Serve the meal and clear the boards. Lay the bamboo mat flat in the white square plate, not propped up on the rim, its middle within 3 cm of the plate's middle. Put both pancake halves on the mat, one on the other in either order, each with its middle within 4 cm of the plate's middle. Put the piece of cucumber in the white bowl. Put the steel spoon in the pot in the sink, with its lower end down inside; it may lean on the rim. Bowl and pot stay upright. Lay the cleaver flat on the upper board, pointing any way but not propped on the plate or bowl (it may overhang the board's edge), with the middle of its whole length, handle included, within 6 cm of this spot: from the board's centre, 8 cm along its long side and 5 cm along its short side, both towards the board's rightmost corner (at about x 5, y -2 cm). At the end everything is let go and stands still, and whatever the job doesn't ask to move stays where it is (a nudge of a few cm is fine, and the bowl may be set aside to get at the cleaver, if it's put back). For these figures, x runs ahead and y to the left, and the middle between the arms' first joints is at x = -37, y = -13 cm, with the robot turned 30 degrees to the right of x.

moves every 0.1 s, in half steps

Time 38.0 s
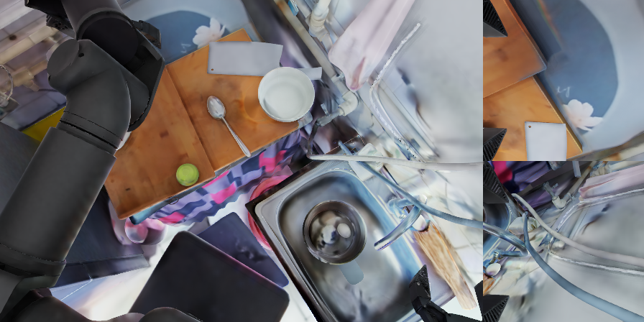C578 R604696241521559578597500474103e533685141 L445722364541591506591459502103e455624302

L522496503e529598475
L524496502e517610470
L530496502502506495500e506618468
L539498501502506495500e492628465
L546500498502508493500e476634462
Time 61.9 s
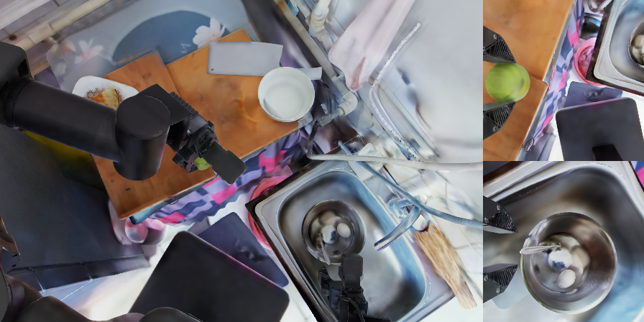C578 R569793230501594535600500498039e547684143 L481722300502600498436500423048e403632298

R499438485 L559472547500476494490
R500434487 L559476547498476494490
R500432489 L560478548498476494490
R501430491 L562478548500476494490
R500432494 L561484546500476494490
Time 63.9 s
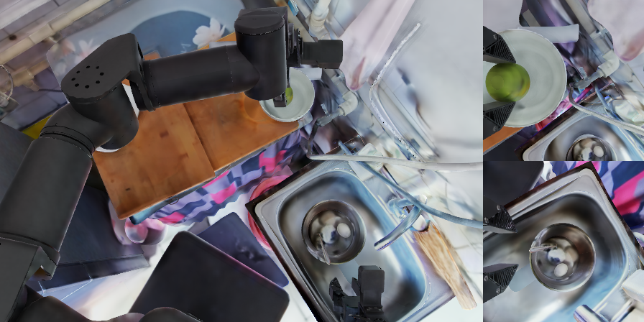C578 R568760226501594535600500498039e549676131 L527725339516599500495500400048e452643298

L507556502
L504540499
L504530501
L502520499
L500508500
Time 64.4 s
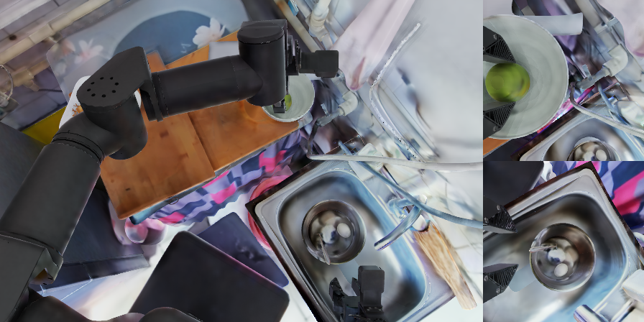C578 R568760226501594535600500498039e549676131 L527734339516599499495499400048e454647296

L503500501500500500516
L503498501500500500516
L503498501500500500514
L501496504502500499506
L501498502
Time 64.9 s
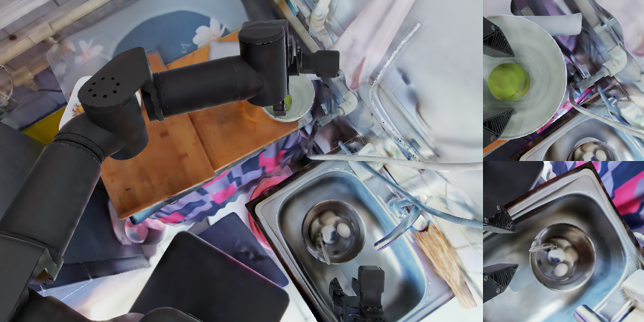C578 R568760226501594535600500498039e549676131 L528734339516599499495500400064e455647296

hold
L494502502
hold
L498482501
L500464500
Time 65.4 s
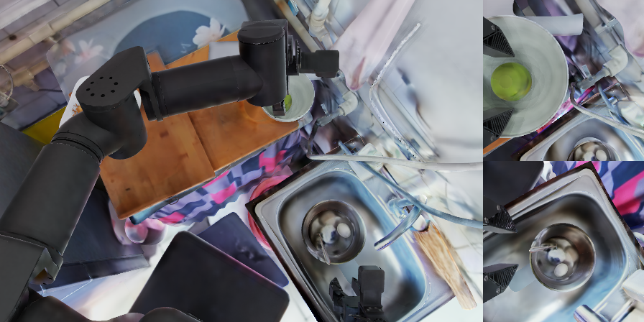C578 R568760226501594535600500498039e549676131 L527732339515599499496500400064e454647296

L503448503
L503448503
L503454503
L503462501
L500476500
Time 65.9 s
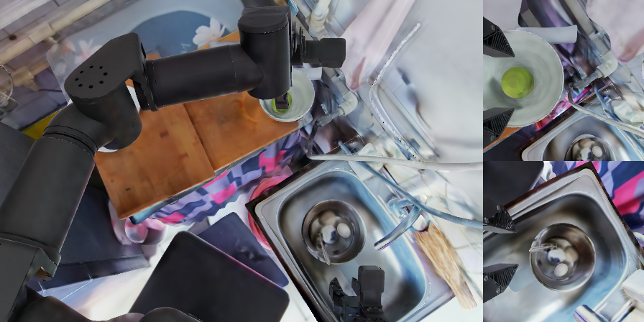C578 R568760226501594535600500498039e549676131 L528723339516599499496500400064e453642299

L500482500
L499484498
L500482500
L500484500
L500486500
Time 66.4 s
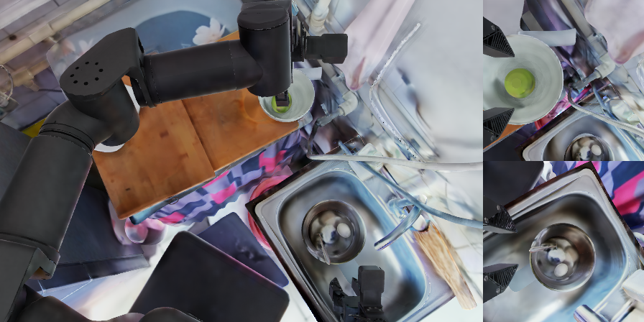C578 R568760226501594535600500498039e549676131 L528718340516599500496500400064e452640299

L501488497e498482507
L501486497e498482507
L499484504
L499492503
L498498501
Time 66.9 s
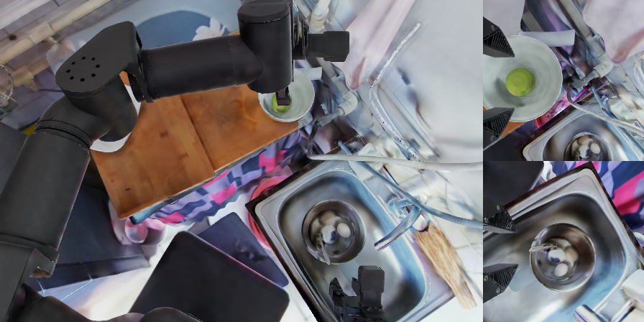C578 R568760226501594535600500498039e549676131 L528716339516599499495500400064e450638300

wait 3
L493502488502506495494
L487506475507512489494
L474514456509520484484
L464520443510526481486
L466528442512526481480
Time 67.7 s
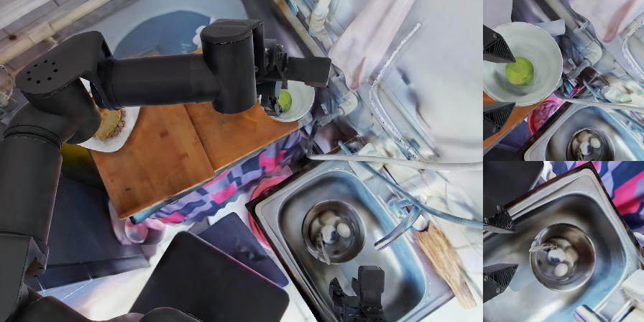C578 R568760226501594535600500498039e549676131 L525717333527596504482509402050e436643301

L468536446510524481487
L486552460506516487489
L499568479502508495494
L512560487
L514546491
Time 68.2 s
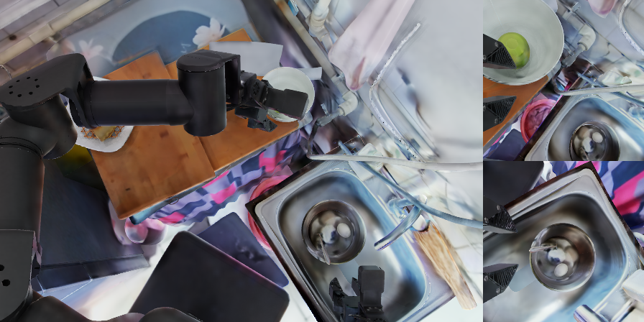C578 R568760226501594535600500498039e549676131 L523729326536593506472517406034e424651297

L513522495
L508512497
L506504498499500498466
L503502497499500498466
L503502497500500500475
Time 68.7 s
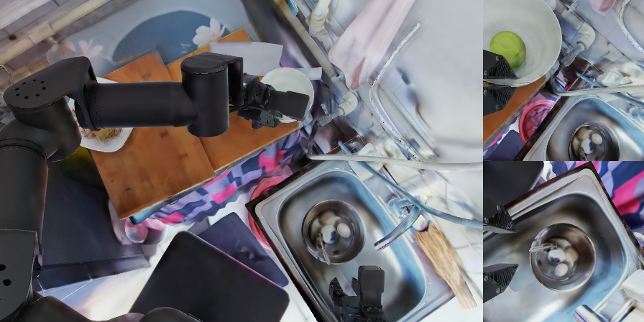C578 R568760226501594535600500498039e549676131 L524731326537593506472518406008e425652296

L502502495500500500493
L501502496500500500493
L501502496500500500493
L499492496
L498482494
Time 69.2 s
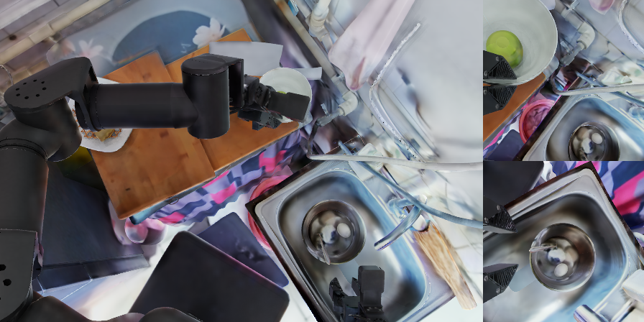C578 R568760226501594535600500498039e549676131 L524731325536593506472517406007e425652296

L496470484
L497460480
L496470465
L494482455
L497498463
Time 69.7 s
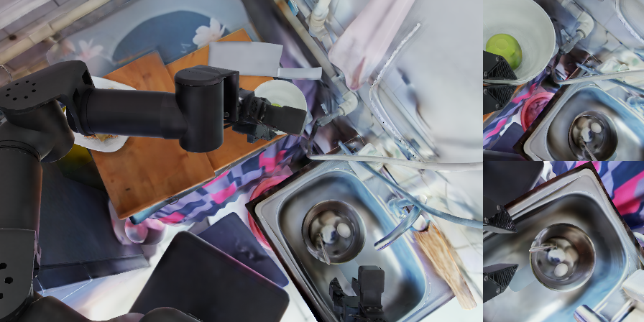C578 R568760226501594535600500498039e549676131 L521728315535593505472516405006e422652296

L499510475
L502510495
L502512499
L503510501
L501508502
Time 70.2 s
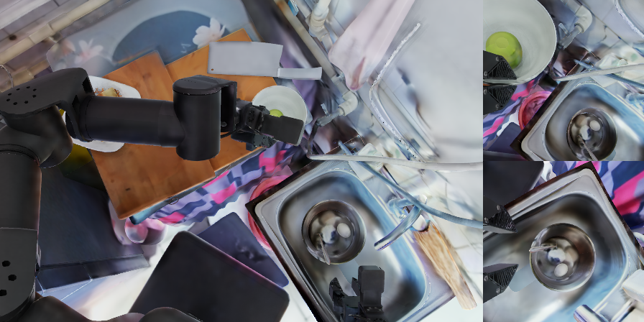C578 R568760226501594535600500498039e549676131 L521730313537593506472517406007e421655294

L501504502500500500530
L501502502500500500530
L503498501502500499526
L503498501502500499510
hold
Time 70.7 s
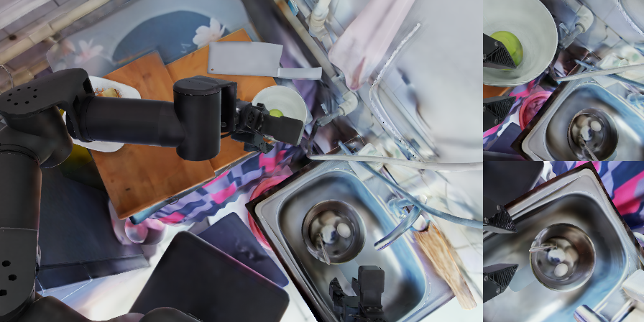C578 R568760226501594535600500498039e549676131 L521731313537593506472517406035e421655294

hold
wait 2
L494484500
L489468500
L484446502
L480432503
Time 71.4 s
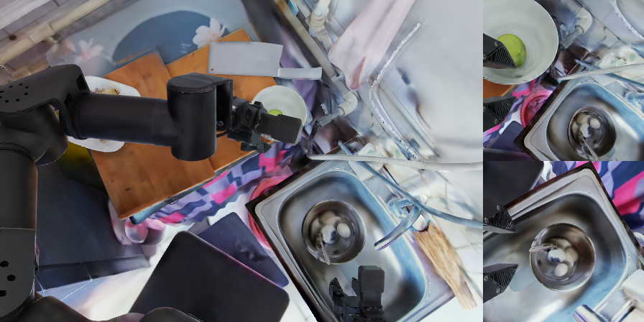C578 R568760226501594535600500498039e549676131 L519724312536593506472517406035e419652295

L484432504
L491438505
L495464504
L498484505
L497498503
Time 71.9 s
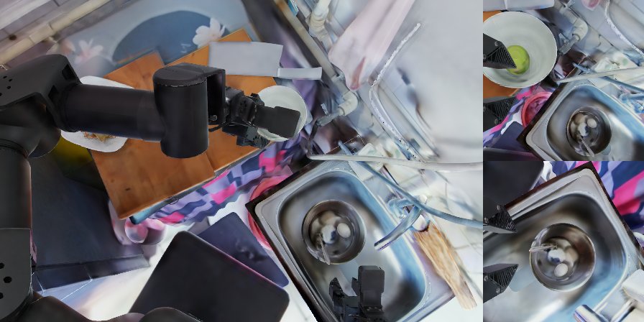C578 R568760226501594535600500498039e549676131 L517715313537593506472518406035e417648297

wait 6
L508490527498498494505
L515480554498494488505
L509482548501494491500
L510490545500494489505
L518492557499494485500
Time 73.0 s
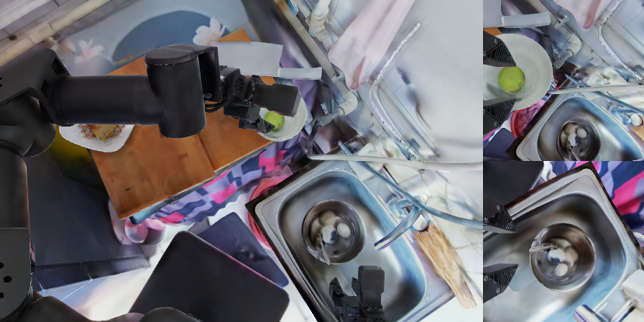C578 R568760226501594535600500498039e549676131 L521711323545589507476519405041e415648297

L516494575499490485500
L511496547499492492500
L513502547498494490500
L524506555499494485500
L519512572497490486500
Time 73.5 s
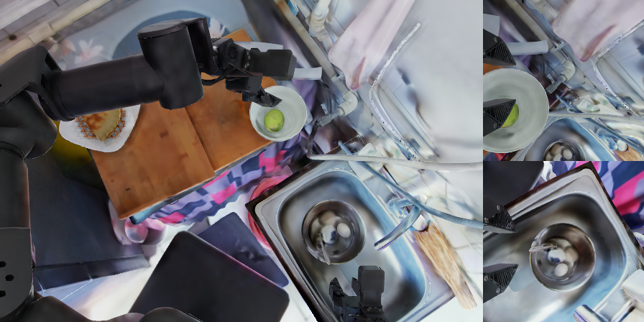C578 R568760226501594535600500498039e549676131 L524711338554584509485520403043e416649296

L516508545498494490500
L516518543499496492500
L521530552500496489500
L518538557498492488500
L514550546497494491500
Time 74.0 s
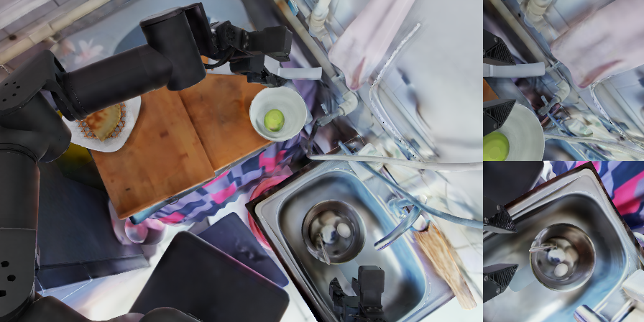C578 R568760226501594535600500498039e549676131 L528717352561578511492521403043e420652296

L512558534498496494500
L511558524
L512548515499498498500
L509528507
L506524506
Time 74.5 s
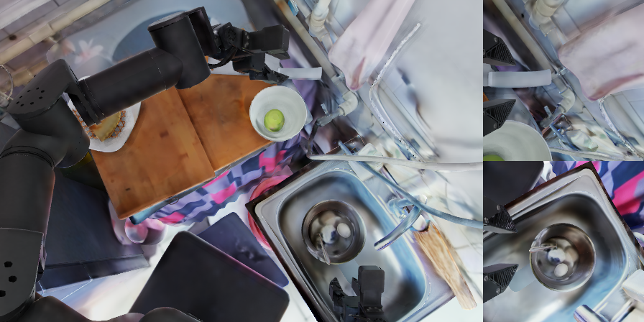C578 R568760226501594535600500498039e549676131 L530727358563577512494520402043e427656294

L507524508499500498500
L508524505
L508520504
L507516502
L507512502499500498500
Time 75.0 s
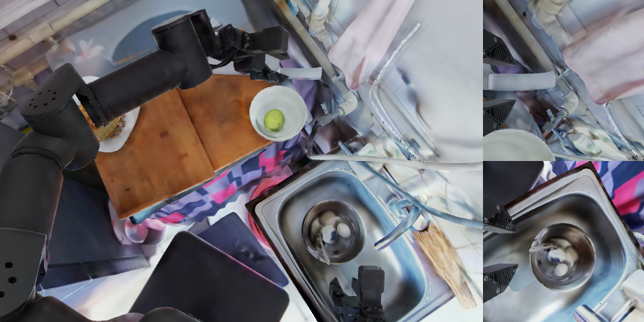C578 R568760226501594535600500498039e549676131 L530732360563577512495520402043e430657294

L508512504
L507512502
L506512500
L506506498
L506502498
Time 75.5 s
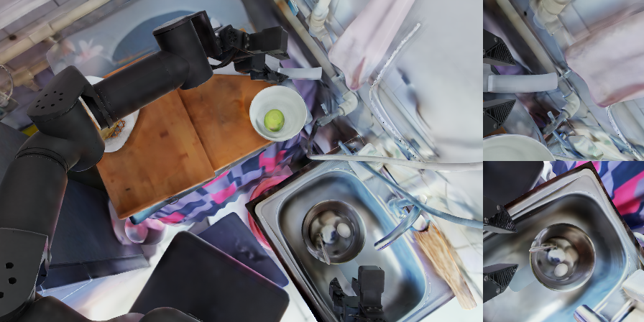C578 R568760226501594535600500498039e549676131 L531734361563576512495520402043e432658294

L506500498
L506500498
L505500496
L505500496
L503500497
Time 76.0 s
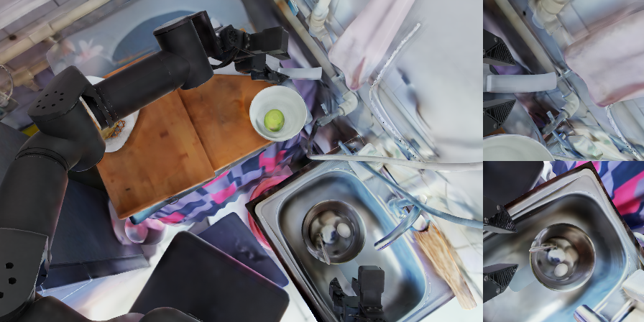C578 R568760226501594535600500498039e549676131 L531734361564576512495520402043e433658293

hold
hold
L511518502
L521534505502502499500
L527546505
L525550506
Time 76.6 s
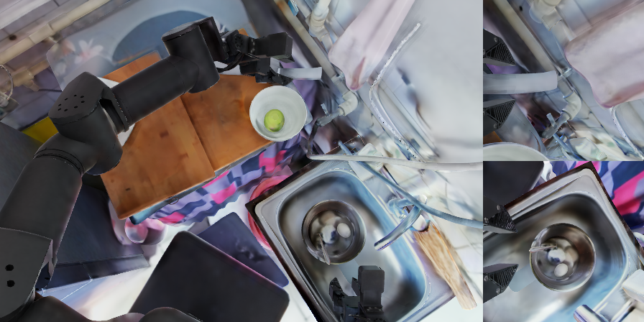C578 R568760226501594535600500498039e549676131 L535741362564576512494521402043e441659292

L518538504
L513524502
L507508502
L504504501
L501500502500500500460
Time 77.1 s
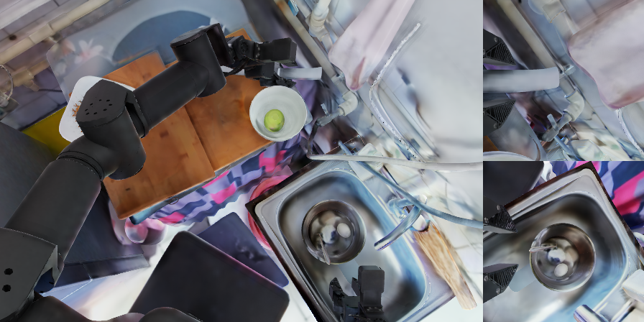C578 R568760226501594535600500498039e549676131 L537746362564576512494521402043e450659290

L499500503500500500460
L499498503500500500465
L501498502500500500471
L501498502500500500470
L501498502500500500470
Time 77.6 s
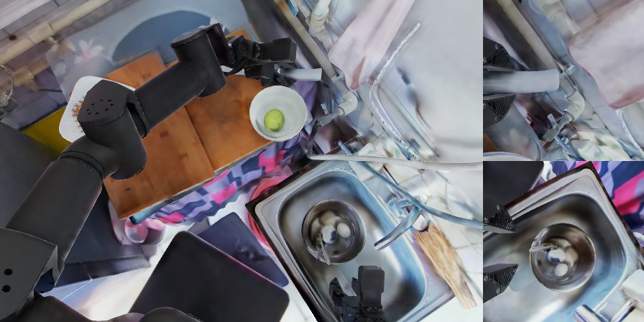C578 R568760226501594535600500498039e549676131 L537746362564576512494520402030e450659291

L497484503497498499490
L495470504495496498490
L490450508492494496490
L484442510490492497490
L477434502489494498490
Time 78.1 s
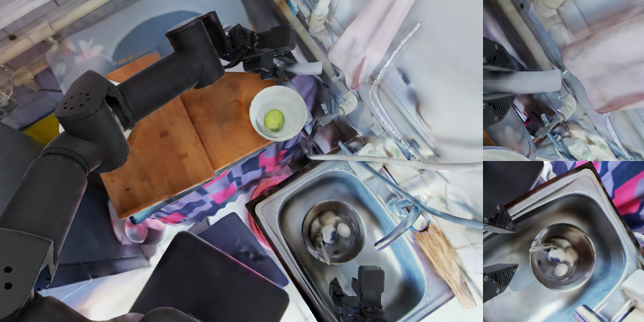C578 R568760226501594535600500498039e549676131 L535737362564576509498513401030e441657293

L472432493489498498490
L462430478488502496490
L454430466486506497490
L451444458487512498490
L455454459491516499490
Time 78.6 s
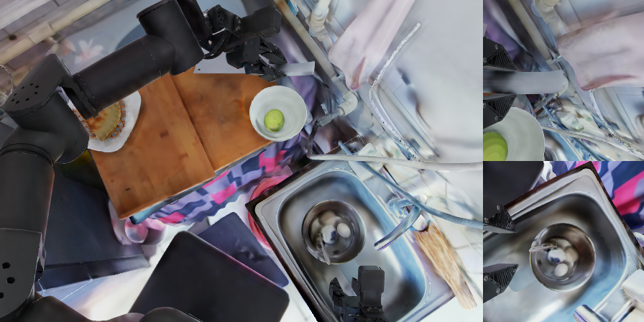C578 R568760226501594535600500498039e549676131 L527722354565576497494502400030e426654296

L468470469496514499490
L469482460497520499490
L467488444499528498490
L472494459500520500490
L469496460501522502490
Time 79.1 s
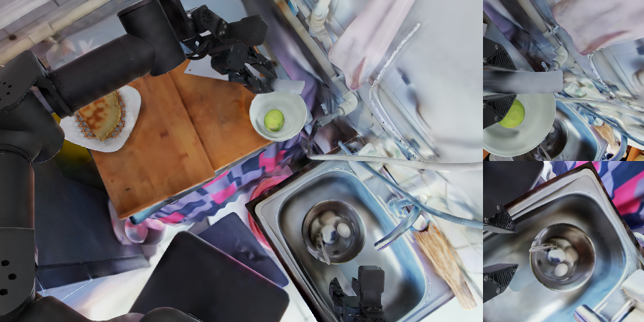C578 R568760226501594535600500498039e549676131 L520718341564575482473499404030e417651295

L467494444500532500490
L474498463500522500490
L469502467500524500490
L461498452502534499490
L451500452503536501490
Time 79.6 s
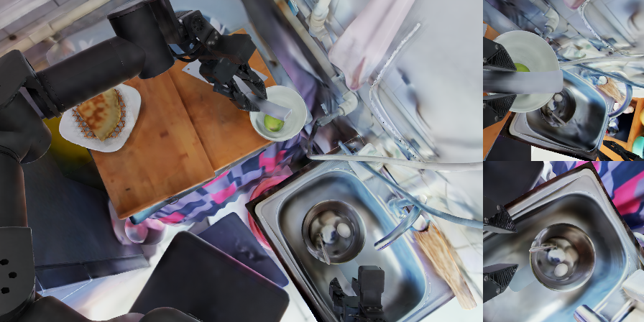C578 R568760226501594535600500498039e549676131 L512717328556575465448500415030e412650295

L447500453500536500490
L444500456500538500490
L439504460500538500490
L440508464500536500490
L441514466500536500490
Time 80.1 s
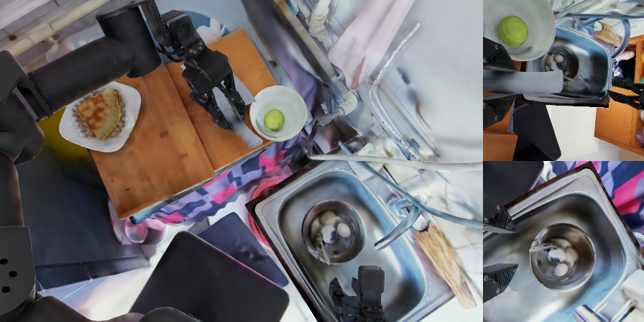C578 R568760226501594535600500498039e549676131 L498718317541575448421500438030e410650294

L441520466500536500490
L443524465498536501490
L466518476498522501490
L463518481499522498490
L447520477499532498490
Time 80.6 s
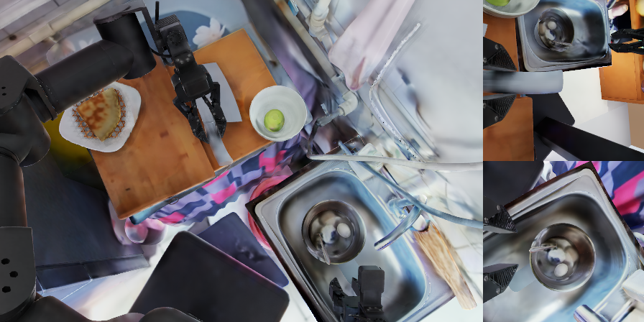C578 R568760226501594535600500498039e549676131 L485722309525575439407500463030e413651294

L462518484498520501490
L464518488498520501490e515496507
L447520483499530498490e522496509
L457518492501520502490
L461518491503518501490
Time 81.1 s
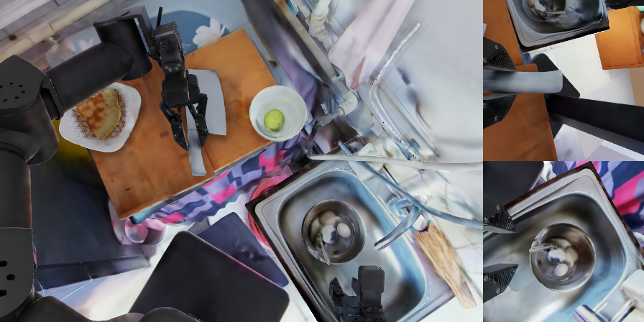C578 R568760226501594535600500498039e549676131 L474727306512575435402500483030e416652295

L445524484504524501490
L448524485503522501490
L446524479504520501490e489484506
L441528472507520502490e475474507
L445516484506516504490
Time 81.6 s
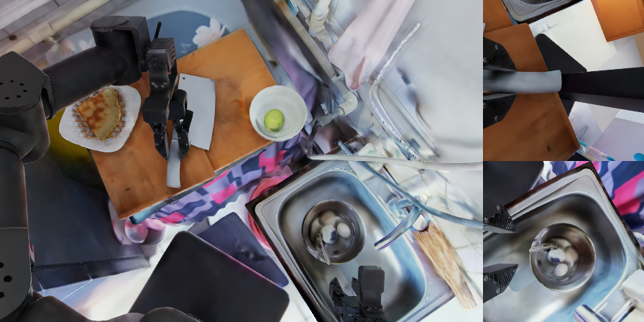C578 R568760226501594535600500498039e549676131 L461733301499578437400500502030e413650295

L456510478505508502490
L459510462506504500490
L453510453
L451512452503500501490
L464512464e462480490
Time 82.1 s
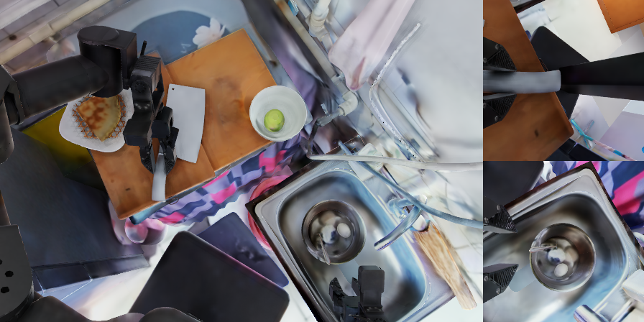C578 R568760226501594535600500498039e549676131 L453735292498581441400501505029e402646292

L472512476e479486495
L487506492
L491504499
L494504500501500502522
L494504500501500502522
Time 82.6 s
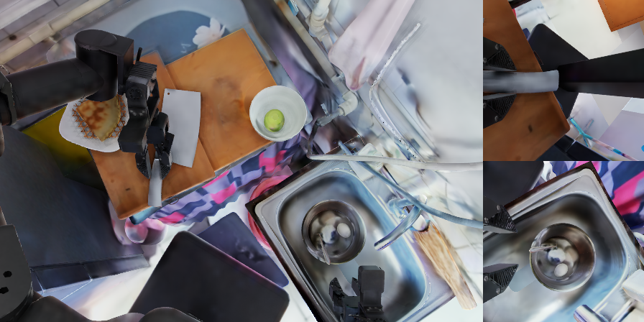C578 R568760226501594535600500498039e549676131 L451736290498581441400501505035e400645292

L496502499501500502520
L496502499501500502509
hold
hold
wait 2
L500482506
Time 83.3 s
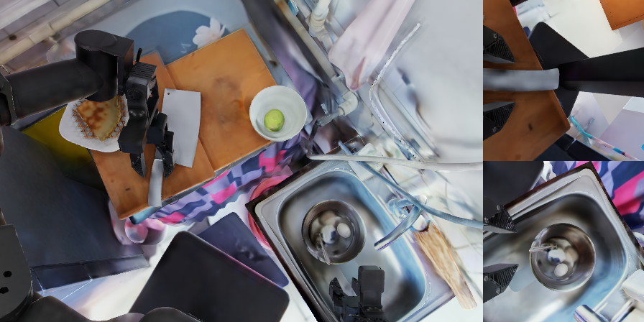C578 R568760226501594535600500498039e549676131 L450736290497581441400500505050e399644292

L501462515
L512442528501494497500
L519432534504490499500
L536428540506480500500
L554428542510472498500
